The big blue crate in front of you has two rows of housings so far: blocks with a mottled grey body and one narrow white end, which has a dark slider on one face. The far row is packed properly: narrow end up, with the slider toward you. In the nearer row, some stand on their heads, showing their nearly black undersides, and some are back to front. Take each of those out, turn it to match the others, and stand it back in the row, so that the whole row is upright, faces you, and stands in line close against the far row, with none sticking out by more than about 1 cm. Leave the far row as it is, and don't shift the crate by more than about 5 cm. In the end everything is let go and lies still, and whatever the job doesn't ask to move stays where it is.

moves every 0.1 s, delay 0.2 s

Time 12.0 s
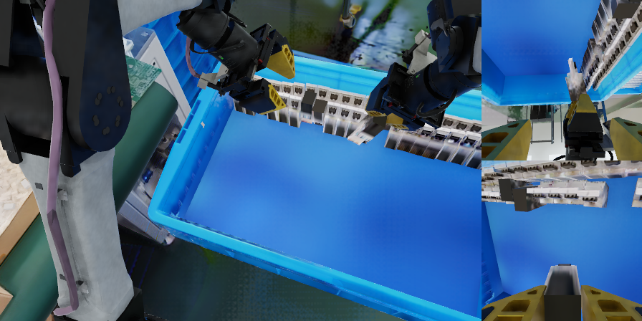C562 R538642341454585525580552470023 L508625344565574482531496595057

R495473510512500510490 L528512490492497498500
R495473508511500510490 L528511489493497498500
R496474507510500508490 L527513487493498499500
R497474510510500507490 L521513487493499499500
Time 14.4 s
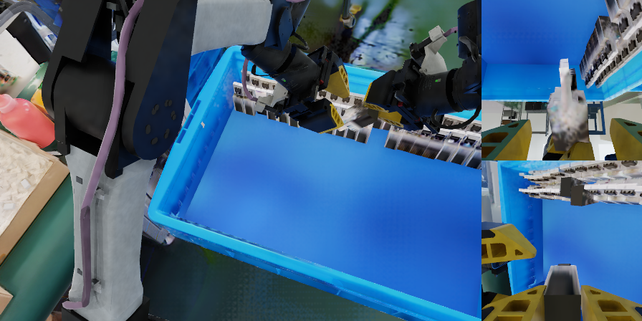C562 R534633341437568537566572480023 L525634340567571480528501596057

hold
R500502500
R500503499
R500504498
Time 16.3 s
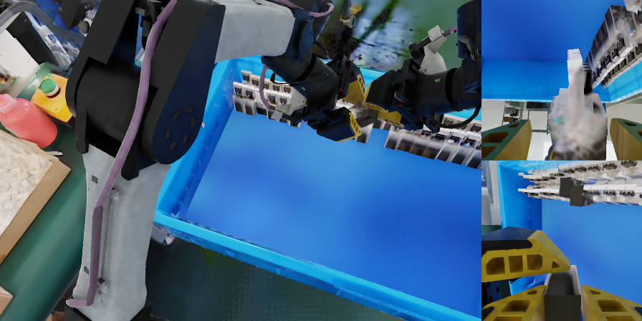C562 R534634341437568536567572480023 L532637337567571478528503596057

L500504503
L499503502
L499503501501500501460
L499502501500500500460
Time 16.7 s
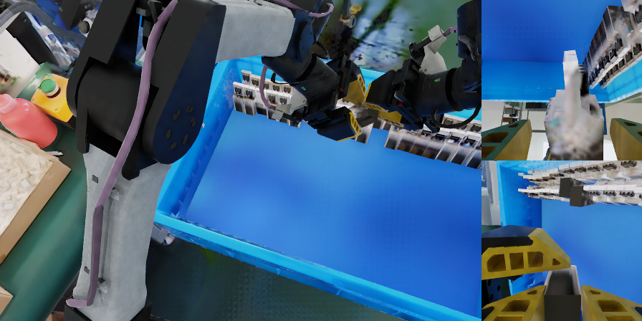C562 R534634341437569536567572480023 L532637337567571479528502596047

L499501500500500500463
L499501501500500500473
L499501501500500500473
L499501501500500500473
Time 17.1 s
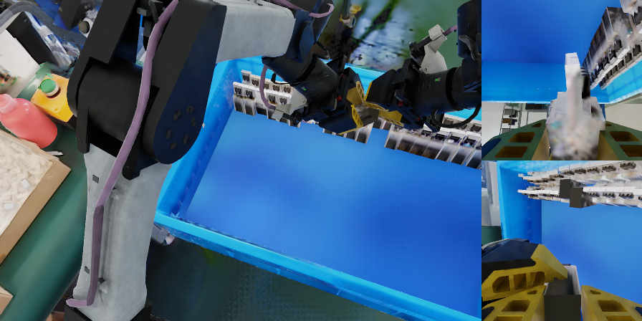C562 R535634341437569537567572480023 L532637337567571479528502596028

R499500499499500501514
R500500499499500501514
R499500499499500501513
hold
L501496500
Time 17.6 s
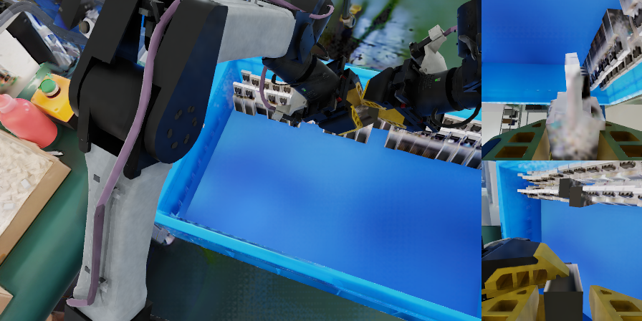C562 R535634341437569536567572480036 L532639337567571478528503596028

L501496500
R508491497 L501496500
R517481494 L501496500
R520477492502497507500 L501496500
R518474491504494513500 L501496500
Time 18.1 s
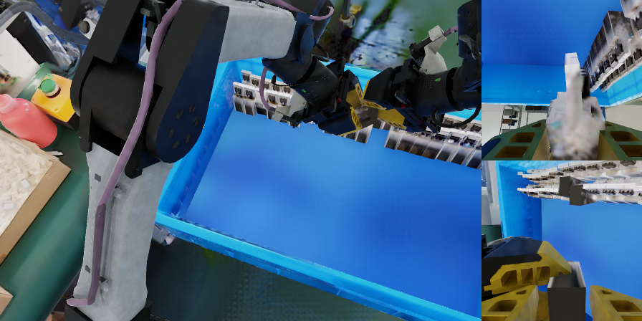C562 R536633340436569535566572478036 L532639337567571478528503596028

R511473490506491518500 L500496501516516495490
R503475489507489521500 L501496501531532490490
R498480488506488522500 L501496501543545486490
R497487487505488522500 L501496501550552484490
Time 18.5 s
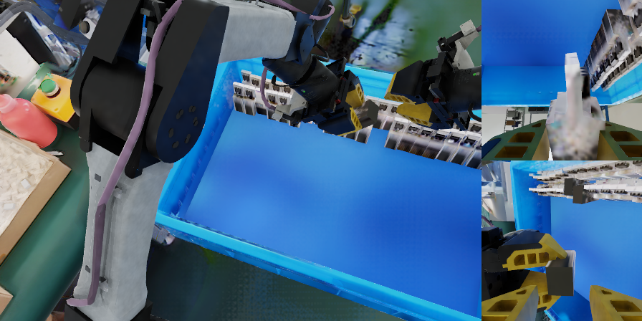C562 R543626339427558535556581483036 L532639337567571478538493592028

R497491487503490519500 L501496502553555483490
R498490488503492516500 L501496502555557482490
R497491490521485504500 L501496502556558482490
R497492493540478494500 L501496502557559482490
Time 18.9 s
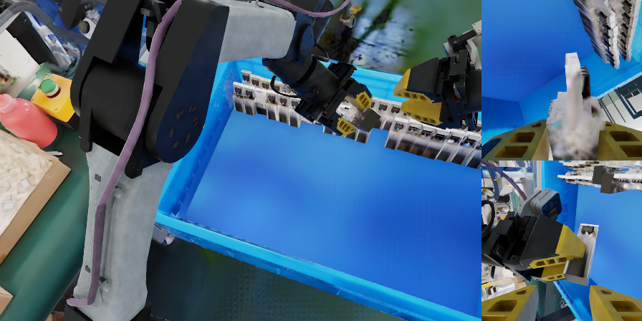C562 R543624337415543530541590489036 L531639337566572478571450550028

R497495495555472486500 L501496501557559482490
R498497496562470482500 L501496502557559482490
R499498497566469480500 L501496502557559482490
R499500496568469479500 L501496502557559481490
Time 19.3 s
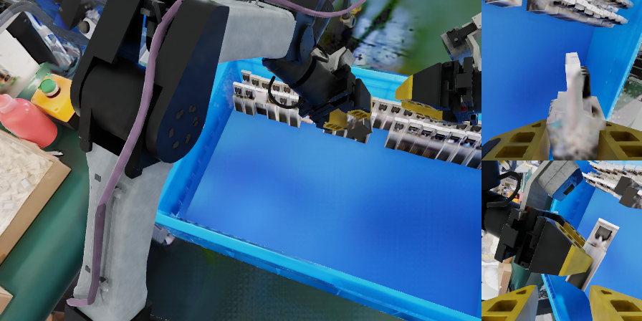C562 R543622336412538527547576545036 L531640337565572478565431468028

R499500497569468479500 L501496502557559481490
R499500496569468479500 L501496502557559481490
R499500496550477485500 L502496502557559481490
R499500496531485492500 L502496502557559481490
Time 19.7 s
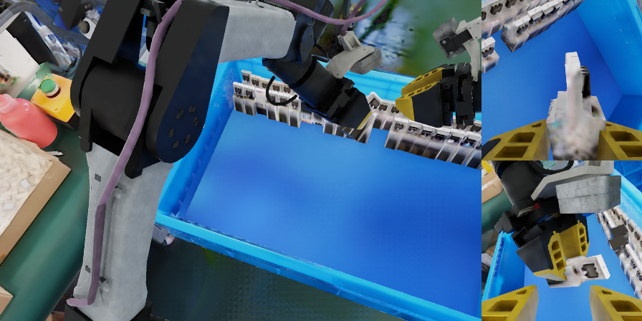C562 R543623336412539526538529588036 L531640337565573479527451417028

R496503497515492497500 L502495501542543486490
R494505498507496500500 L501495501527528491490
R492507498503498501500 L501496501515515495490
R492509498 L501495502509508497490
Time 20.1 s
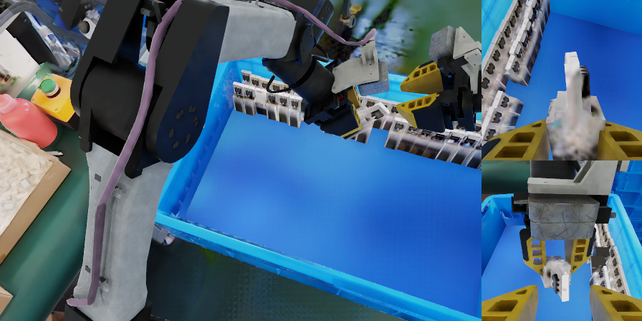C562 R543623337412540526529501596036 L531640338566572479480490403028

R489511496 L501495502505504498490
R488512495497499503500 L501495501503502498490
R488511494496499503500 L501495501
R491510493495499503500 L501496501
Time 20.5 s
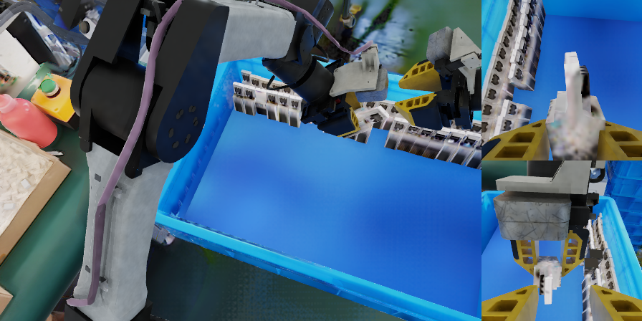C562 R542624338412539527528497596036 L531640338566573479473497404028

R493508493495500503500 L502496501
R494507492495500503500 L501496501
R494506492496500503500 L502496501
R494506492495499503500 L501496501
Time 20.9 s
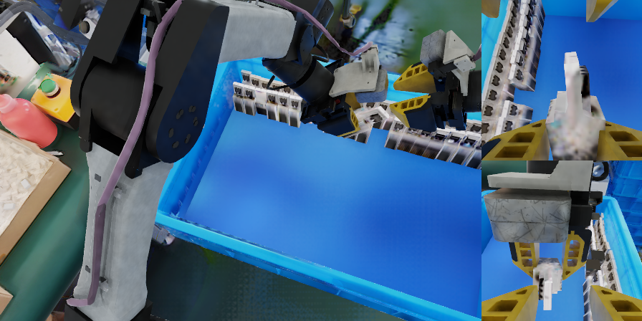C562 R541625339412539527528497596036 L531640338566572479473497404028

R494506492495499503500 L501496500
R495504493496499502500 L501496500
R496503494497500502500 L501497500
R498502496
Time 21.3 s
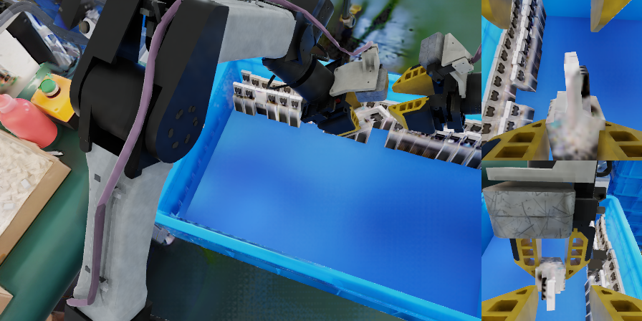C562 R540626337412539526528500596036 L531639339566572480473499404028

hold
R500497501
R501498502
R501498502
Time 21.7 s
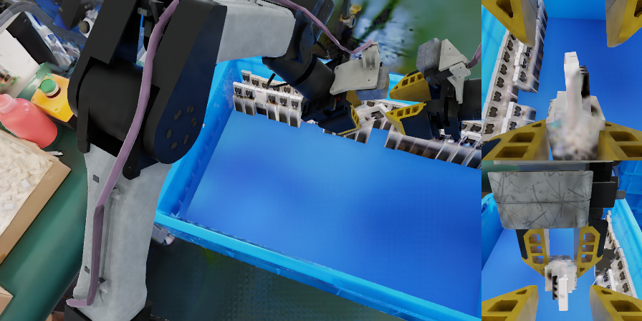C562 R540627336411538525528502596036 L531639339566572480473498404028

R501498502
R501498502
R501498501
R501498501
R501498501
R500498501
R496502500
R493506499
R489510499
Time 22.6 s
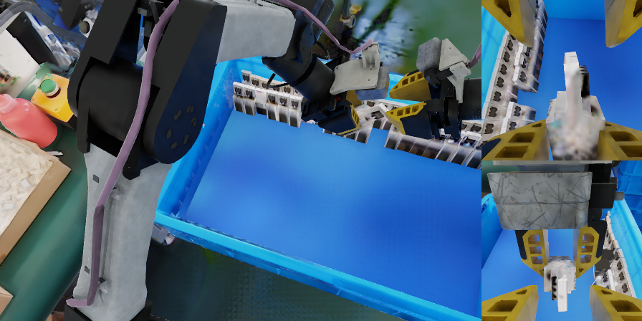C562 R540627337411538525528502596036 L531639339566572480473498404028

R488510500
R492506502
R497504502
R500504501
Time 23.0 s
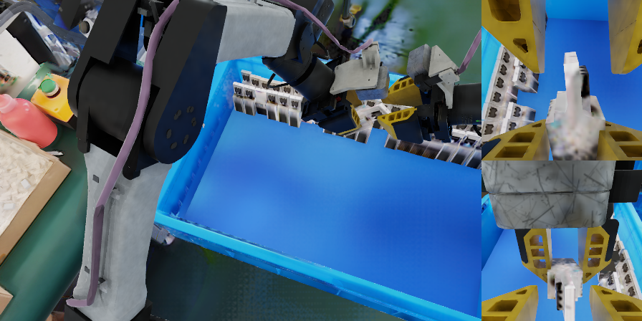C562 R536629336411538525528502596036 L531639339567572480473498404028

R500504499
R500504498
R500504498
R500504498
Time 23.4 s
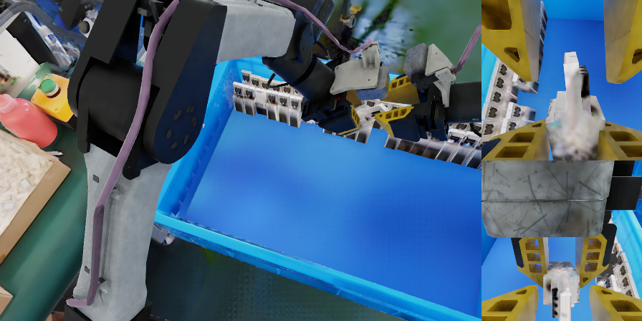C562 R536629337411537525528501596036 L531639339567572480473498404028

R500503499
R500502499500500499464
R500502500500500499464
R500501500500500499484
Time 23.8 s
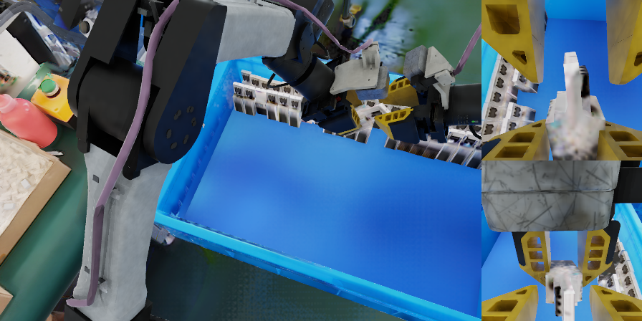C562 R536629336411538525528502596017 L531639339567572480473498404028

R500501500499500499487
R500501500499500499487
R500501500500500499487
L500501500500500500519
L500501500501500500519
L500501500501500500517
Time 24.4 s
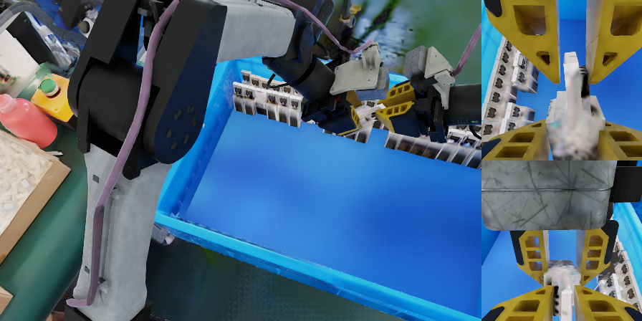C562 R536630337411538526528501596014 L531639338566572480473498404037

hold
hold
hold
L491493502
